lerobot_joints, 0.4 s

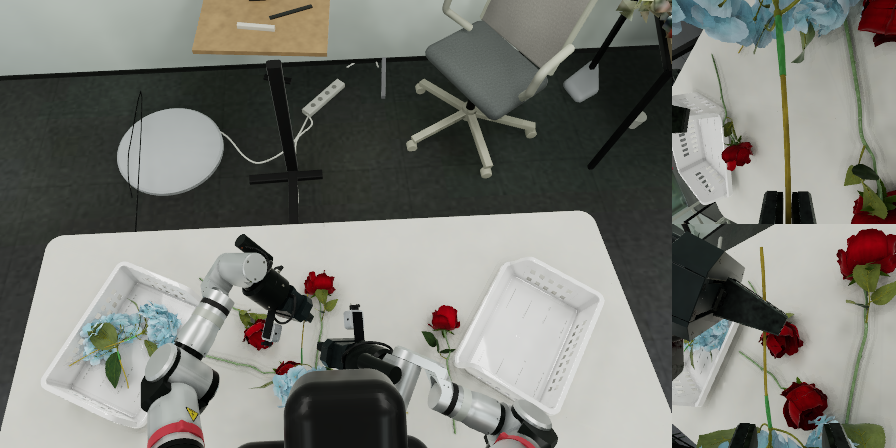R joints -33 -43 41 -130 -27 59 -19, 317 -6 246, 45 58 -68, 14 -79 -59, 36. L joints -70 32 -34 -55 89 87 -86, 405 49 220, -27 -57 -77, 38 68 -63, 3. Camera 44 -10 1417, 46 -2 -89, -4 -100 0
{"right_j1.pos": -32.8, "right_j2.pos": -43.3, "right_j3.pos": 40.9, "right_j4.pos": -130.2, "right_j5.pos": -27.0, "right_j6.pos": 58.7, "right_j7.pos": -19.5, "right_grip.pos": 40, "left_j1.pos": -69.8, "left_j2.pos": 31.8, "left_j3.pos": -33.9, "left_j4.pos": -54.7, "left_j5.pos": 89.1, "left_j6.pos": 86.7, "left_j7.pos": -85.6, "left_grip.pos": 3}

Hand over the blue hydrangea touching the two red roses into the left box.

{"right_j1.pos": -32.8, "right_j2.pos": -43.3, "right_j3.pos": 40.9, "right_j4.pos": -130.2, "right_j5.pos": -27.0, "right_j6.pos": 58.7, "right_j7.pos": -19.5, "right_grip.pos": 41, "left_j1.pos": -66.4, "left_j2.pos": 50.9, "left_j3.pos": -42.0, "left_j4.pos": -75.1, "left_j5.pos": 83.8, "left_j6.pos": 87.4, "left_j7.pos": -65.4, "left_grip.pos": 0}
